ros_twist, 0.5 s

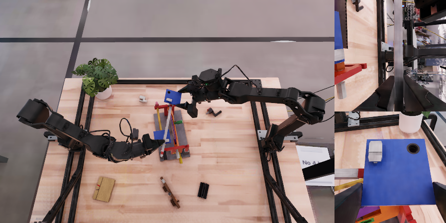R 152 -31 209, 12 85 -51, 99 -16 -2, 64. L -43 41 203, 35 -91 -23, -3 -26 97, 8. Camera -303 8 1029, 43 1 -90, 1 -100 -1

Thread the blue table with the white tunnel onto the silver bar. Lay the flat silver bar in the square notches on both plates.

right_twist: {linear: {x: -0.018, y: 0.004, z: 0.000}, angular: {x: 0.00, y: 0.00, z: 0.00}}
right_gripper: {position: 0.023}
left_twist: {linear: {x: 0.000, y: 0.000, z: 0.000}, angular: {x: 0.00, y: 0.00, z: 0.00}}
left_gripper: {position: 0.000}
